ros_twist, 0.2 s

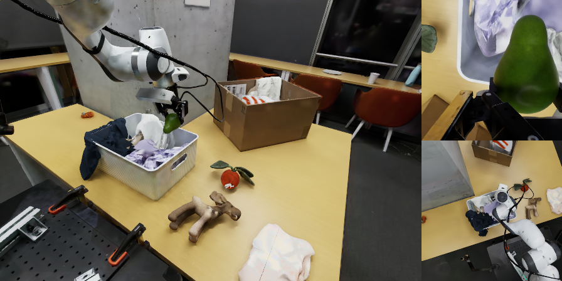R 730 84 230, 22 -3 -98, -21 97 -8, 62. Camera 168 -435 621, 72 44 -54, 55 -83 6

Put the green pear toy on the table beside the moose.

twist: {linear: {x: -0.009, y: -0.279, z: 0.019}, angular: {x: -0.02, y: -0.04, z: -0.35}}
gripper: {position: 0.022}
